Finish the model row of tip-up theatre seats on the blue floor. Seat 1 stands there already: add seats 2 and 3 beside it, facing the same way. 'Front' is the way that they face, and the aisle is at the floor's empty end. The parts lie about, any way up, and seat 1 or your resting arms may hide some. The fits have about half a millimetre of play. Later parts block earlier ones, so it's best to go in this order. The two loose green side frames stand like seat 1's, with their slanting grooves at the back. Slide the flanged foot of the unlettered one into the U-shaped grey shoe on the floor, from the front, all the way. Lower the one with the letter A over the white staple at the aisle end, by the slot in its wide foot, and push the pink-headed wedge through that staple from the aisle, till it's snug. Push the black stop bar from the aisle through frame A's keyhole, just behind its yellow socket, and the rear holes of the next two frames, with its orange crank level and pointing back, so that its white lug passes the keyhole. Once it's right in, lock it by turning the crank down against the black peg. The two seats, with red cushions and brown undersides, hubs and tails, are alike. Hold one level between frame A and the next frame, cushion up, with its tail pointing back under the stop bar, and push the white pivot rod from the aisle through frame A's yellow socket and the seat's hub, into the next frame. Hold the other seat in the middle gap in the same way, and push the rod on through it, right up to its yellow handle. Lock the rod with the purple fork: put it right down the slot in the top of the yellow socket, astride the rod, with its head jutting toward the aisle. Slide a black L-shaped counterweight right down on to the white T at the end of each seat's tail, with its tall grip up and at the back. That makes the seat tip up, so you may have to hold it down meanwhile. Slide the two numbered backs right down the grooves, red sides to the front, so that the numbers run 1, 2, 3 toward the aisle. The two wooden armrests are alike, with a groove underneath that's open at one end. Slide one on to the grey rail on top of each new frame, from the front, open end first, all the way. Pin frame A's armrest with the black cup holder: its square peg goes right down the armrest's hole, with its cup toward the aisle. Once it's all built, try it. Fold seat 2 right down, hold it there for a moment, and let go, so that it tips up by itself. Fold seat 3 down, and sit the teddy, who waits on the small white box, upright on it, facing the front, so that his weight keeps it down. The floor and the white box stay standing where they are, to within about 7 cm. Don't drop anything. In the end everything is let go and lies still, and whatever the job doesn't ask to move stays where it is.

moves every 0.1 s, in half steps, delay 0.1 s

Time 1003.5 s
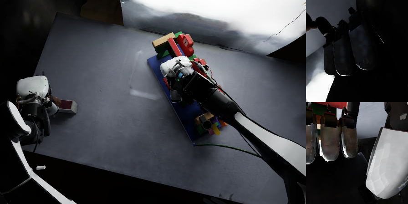C576 R520709313457581460518465408045 L411717309547587517464501593046

L502508501
L501502503
hold
hold
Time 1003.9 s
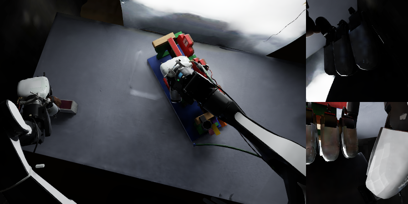C576 R520709313457581460518464408045 L411718309547587517464501593046

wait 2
L502500501501500498460
L502500501501500498460
L500500500500500500471
L500500500500500500475
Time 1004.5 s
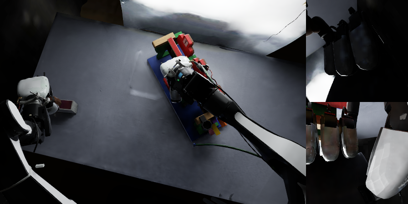C576 R520709313457581460518465408045 L411718309547586518464500593028

L500500500500500500475
L500500500500500500475
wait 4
R488492494
R475484487
R457474471
R449466460
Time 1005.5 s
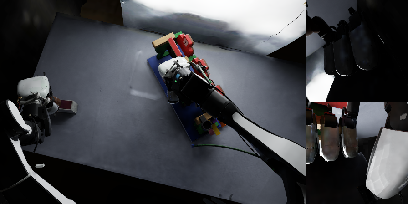C576 R516708311455580459518464409045 L411718309547586518464500593028

R494442459
R537426458503500495500
R574432471506510497512
R594448483511518497512
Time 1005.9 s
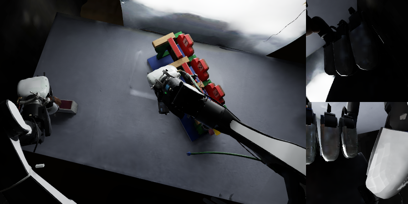C576 R510699301456579457522463410046 L411718309547586518464500593028

R595460486510520498510
R592468483513524500523
R593472481519530503522
R579478482515524501516
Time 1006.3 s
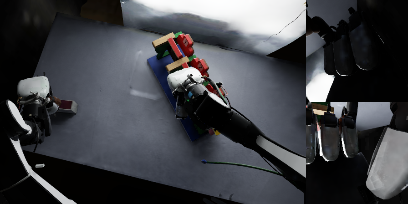C576 R524692298449580469511470405060 L411718309547586518464500593028

R583482480515526501524
R586482477519530503521
R576486479515526501516
R581494474513528500514
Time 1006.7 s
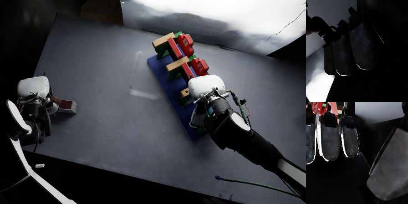C576 R535690294443581485497480402080 L411718309547586518464500593028

R578498475513528500511
R575502473512526502508
R557500482507518499506
R541510490504512497505
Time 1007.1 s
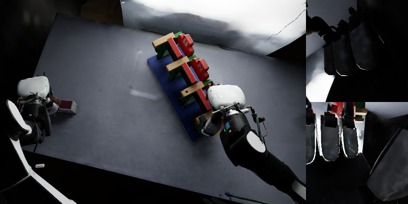C576 R546690289440580499484487402088 L411718309547586518464500593028

R530518495505510498500
R525522495504508497500
R527516496502508496500
R524510501502508496500
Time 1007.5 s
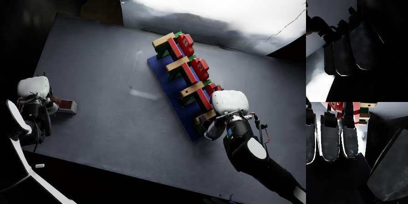C576 R548695287439579502481488403089 L411718309547586518464500593028

R519508503504506497500
R516508504504506497500
R516508504502504496500
R516510504502504496500
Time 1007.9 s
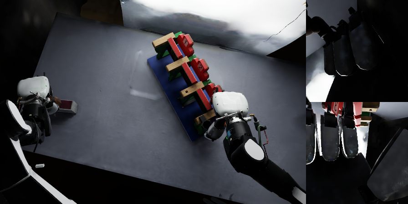C576 R549698287440580503480489403089 L411718309547586518464500593028

R516504504502506496500
R518498505502504496500
R515492506504504497500
R515492506504506497500
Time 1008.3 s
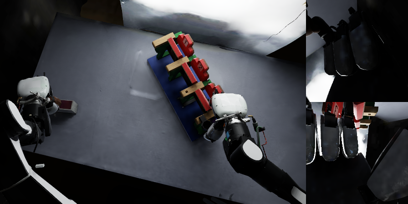C576 R548699287439580502480488403089 L411718309547586518464500593028

R517492507505506496500
R517494507505504496500
R512494504
R510496503
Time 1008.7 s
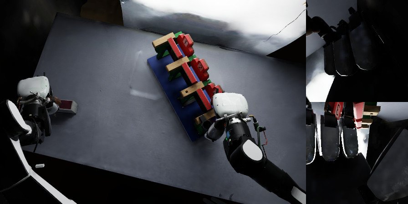C576 R550699288440580504479489403089 L411718309547586518464500593028

R505498503
hold
hold
hold
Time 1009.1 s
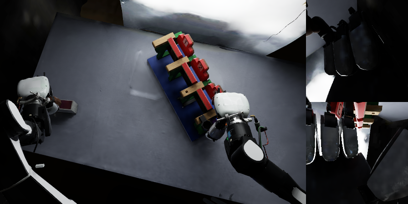C576 R550699288441580505478490403089 L411718309547586518464500593028

hold
R489504494506498488500
R478506486516496474500
R465514477516490470500
R455516474513484471500
R464516479513480471500
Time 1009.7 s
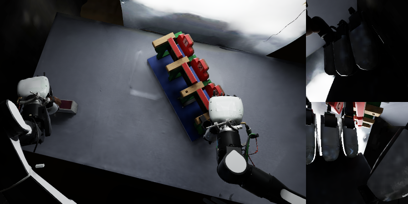C576 R549699287455588514479505402089 L411718309547586518464500593028

R472516481513480471500
R476518481510480472500
R476518481508478471500
R478520482507478470500
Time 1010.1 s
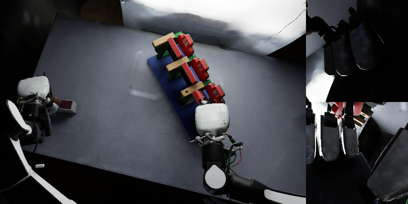C576 R546701285474595520494519402089 L411718309547586518464500593028

R479520484506480471500
R481520485506480471500
R484520487506480471500
R484522487506480471500
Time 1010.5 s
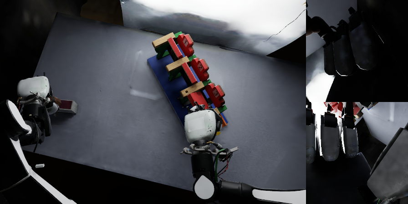C576 R543703283493597524513525404089 L411718309547586518464500593028

R486522488507482470500
R486524488508482471500
R488526489508484471500
R490528488508484471500
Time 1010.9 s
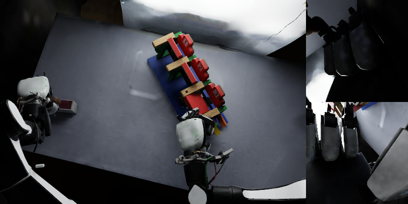C576 R542705282511594532531527409089 L411718309547586518464500593028

R489528487508484471500
R492528489508484472500
R494530490508486475500
R499522493506492485500
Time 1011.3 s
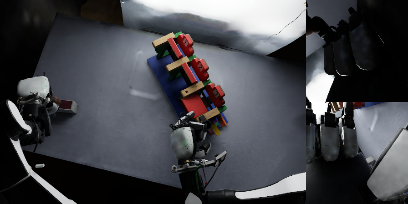C576 R540709280526587542547527416089 L411718309547586518464500593028

R499522493505494487500
R500518496507492481500
R498518495505494487500
R498520495505494487500
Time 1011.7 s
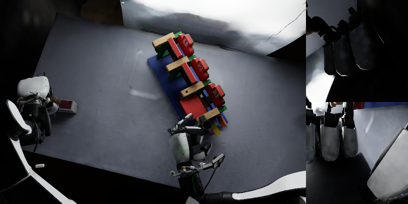C576 R540711279533581548554526420089 L411718309547586518464500593028

R498520495507490481500
R498520495506492485500
R497516496501498494500
R498508499
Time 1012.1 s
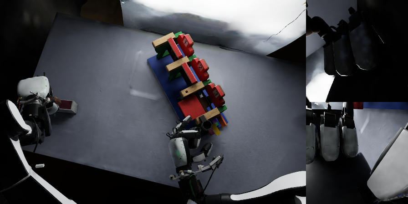C576 R540714279538575554560524424089 L411718309547586518464500593028

hold
hold
hold
L501476498
R498504499 L502450496
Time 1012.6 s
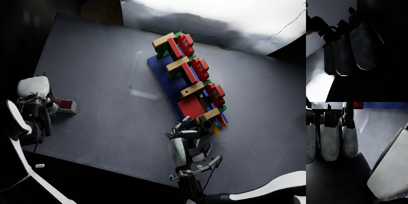C576 R540714279539575554560524424089 L412718309548586518464501593028

R500504500 L527454487499500497490
R501504498 L553470480499500497490
R501504498 L562488476498500490490
R500504500 L570504473498500486490
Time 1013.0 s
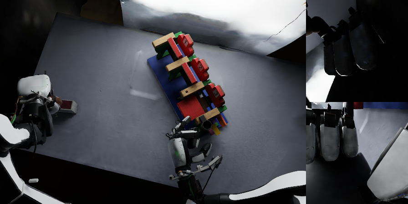C576 R540715279539575554560523424089 L417711307548586517464501593028

L567512474497500489490
R500504500 L579514478498502486490
L556510484498502490490
L555516490497504492490
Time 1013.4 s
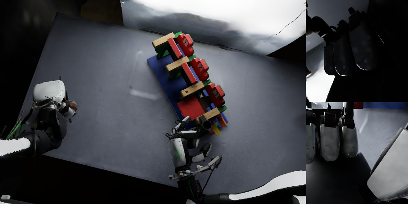C576 R540715279539575554560524424089 L429713303553583515466505594028

L562524494499504493490
L576528497501506489490
L554522492497506492490
L556512493497508494490
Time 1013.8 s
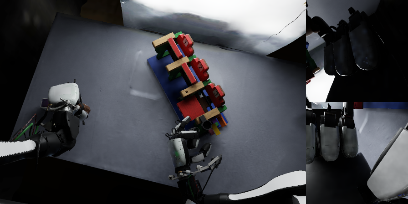C576 R540715279539575554560524424089 L440717302557581512469507595028

L564506497499510497490
L582506502501514494490
L561508496499510493490
L558500496499510493490
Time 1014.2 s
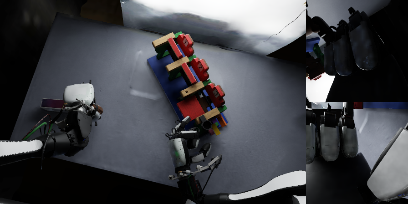C576 R540715279539575554560524424089 L451719301559581507477508597028

L562492498501512498490
L580486503503516495490
L558492496499512493490
L558490496501512494490
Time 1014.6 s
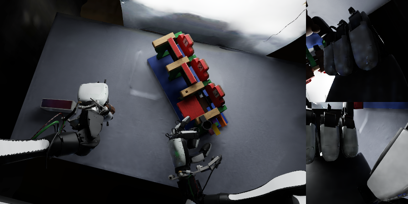C576 R540715279539575554560524424089 L463717302560580502485508599028

L562484498503514499490
L580478501503518495490
L558488496501512494490
L556486497503512495490
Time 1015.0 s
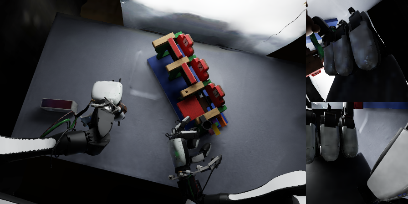C576 R540715279539575554560524424089 L474715302561579498495507600028

L561480500504514497490
L578472502503518495490
L553482498500512496490
L550480499502510496490
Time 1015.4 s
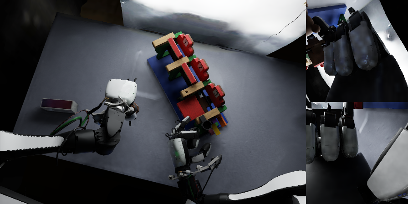C576 R540715279539575554560524424089 L485711301562579493505506600028

L556474500503512499490
L576466501505518496490
L556478497503512495490
L551478497502512496490
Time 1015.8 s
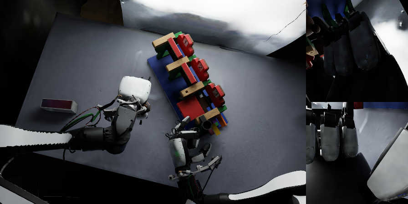C576 R540715279539575554560524424089 L495706301561578489513504599028

L558472496503514499490
L574460500505516496490
L554474496503512495490
L549474496502512496490
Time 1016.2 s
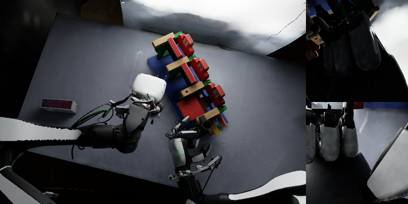C576 R540715279539575554560524424089 L505701301561578485522502598028

L554468496503514499490
L570458496505516496490
L552472495502512496490
L552490495500504504490
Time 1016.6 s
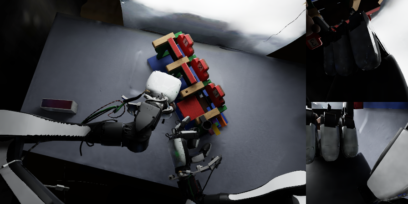C576 R540715279539575554560524424089 L515696300560578481531500595028

L557498498497498510490
L559498495497498510490
L554502496498498508490
L543510500499496506490
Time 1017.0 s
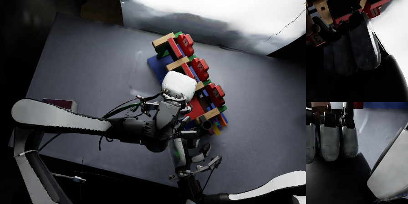C576 R540715279539575554560524424089 L524696299555581479530504595028

L533512501499496506490
L527510500499498506490
L518506500
L512506502502500501490
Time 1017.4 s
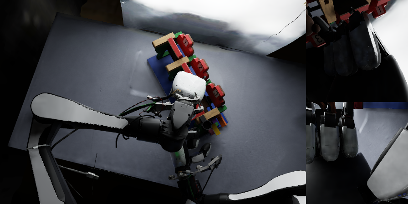C576 R540715279539575554560524424089 L530697299552583480528506596028

L512508504504500500490
L511510506
L513510505504500500490
L513508505
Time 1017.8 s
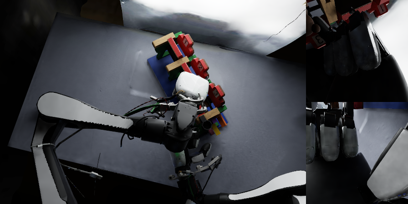C576 R540715279539575554560524424089 L532699300552584482527504596028

L510506503503500499490
L505502503
hold
hold
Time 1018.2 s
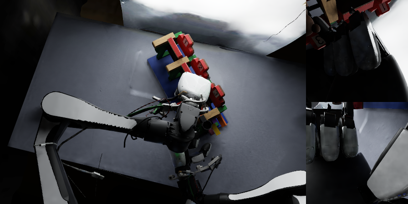C576 R540715279539575554560524424089 L534700300552584483527503596028

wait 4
L498506499505496496490
L495512497508494493490
L492512494504498497490
L494512495501500498490
L496508500505496496490
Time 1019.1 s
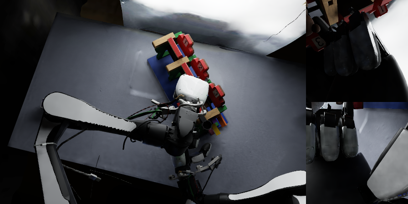C576 R540715279539575554560524424089 L533702300555582487525498597028

L496510500
L497514496
L501508498
L501502498
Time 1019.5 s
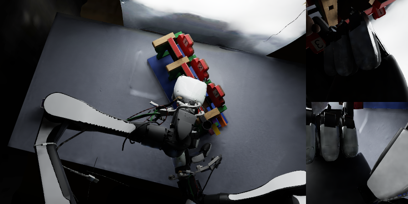C576 R540715279539575554560524424089 L533703301557582490523496597028

hold
hold
L501502498498502499518
L501502498498502499518
L501502498500502500515
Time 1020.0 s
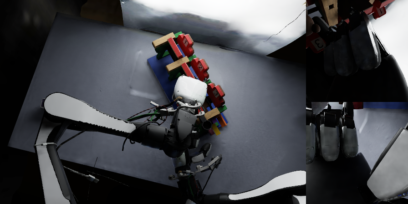C576 R540715279539575554560524424089 L533703300557581490523496597030

L498502499499500502510
L498502499499500502507
L500500500500500500506
L499500502500500500505
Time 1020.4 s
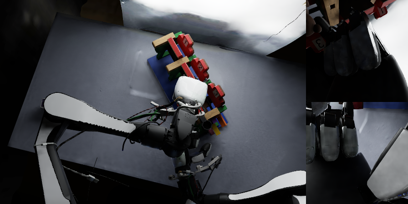C576 R540715279539575554560524424089 L533704300557581489524496597036

L500500500500500500505
L497492501500500500508
L495484502500500500508
R500496500 L488474505500500500513
R502490501 L486470506501500498512
R495488497 L475468514501498498517
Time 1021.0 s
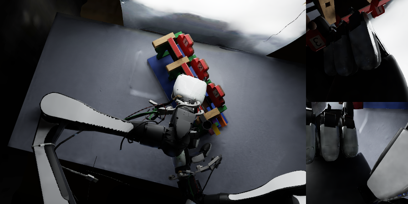C576 R540715279539575554560523424089 L532701301557582489524497597042

R490484497 L464468517500498500515
R477486493 L446478526500494500516
R467486490 L434488531501490498513
R469490491 L447496524500492500509
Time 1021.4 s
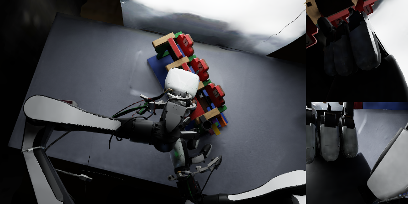C576 R539714277541575552560521423089 L525696305557581491522496598054

R467486499503490504500 L443500518500488500512
R466482505504486502500 L437504513498484499511
R465480507504486502500 L433504512500482500509
R467480508504486502500 L427504514500478500512
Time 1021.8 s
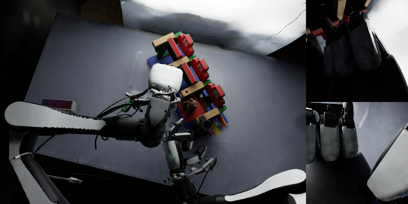C576 R534714277538575554563521425089 L513696308558581495513496599062

R466480509504484502500 L426504509500478500510
R468480510502484501500 L428504508500478500508
R480482508502490501500 L452504506500486500506
R491484504504494502500 L461504505499488502511
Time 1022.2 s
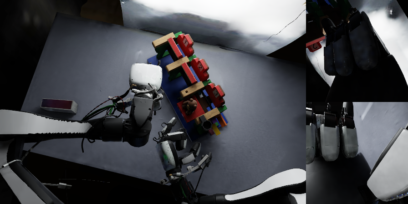C576 R529712278533576557569522431089 L500697310558581503499497600068

R496488503 L465502502500488500510
R496490503 L467502503500490500508
R495490502 L469502504500490500506
R495490502 L474502502500492500505
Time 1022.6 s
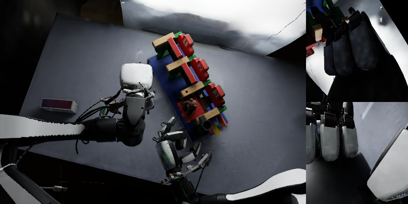C576 R528711278532575557570522432089 L494697311558581507492497600073

R495494502 L479502501500494500505
R497496501 L482502500500494500505
L484502501
L484502501499496502500
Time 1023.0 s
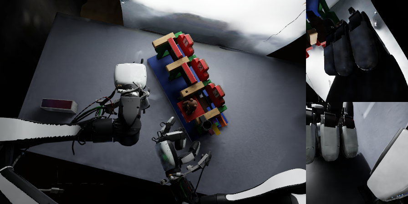C576 R528710278531575558571523433089 L491697312558581510488497599074

L486500502500496500500
L493500501
L496500500
hold
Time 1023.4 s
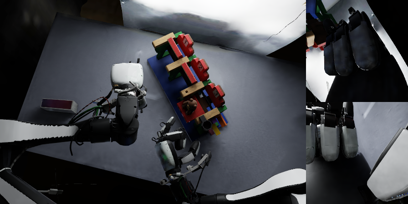C576 R528710278531575558571523433089 L489697312558581511486497599075

hold
hold
hold
hold
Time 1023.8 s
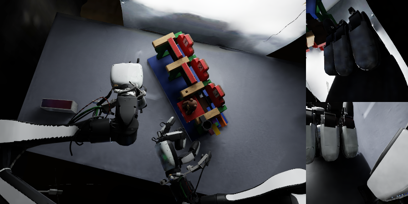C576 R528710278531575558571523433089 L488697312557581511486497599075

hold
hold
hold
hold
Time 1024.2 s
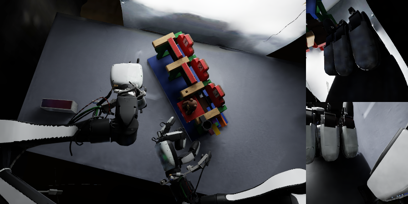C576 R528710278531575558571523433089 L488697312558581511486497599075

hold
hold
hold
hold
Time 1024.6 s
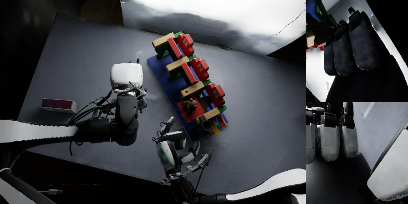C576 R528710278531575558571523433089 L488697312558581511486497599075

done
